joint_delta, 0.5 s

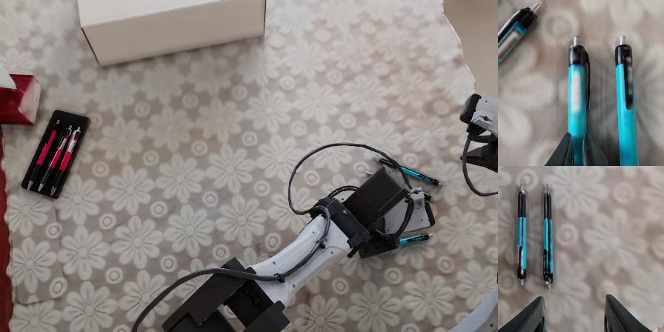R joints -37 119 99 -74 -29 -96, 357 -399 119, 26 42 -87, 85 -53 0, 40. L joints -57 133 94 -20 15 23, 261 -255 19, 5 -57 -82, -100 -9 0, 9. Camera 99 18 951, 32 -4 -95, -14 -99 0

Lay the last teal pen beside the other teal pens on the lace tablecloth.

R500500500500500500501 L500500500505499499530
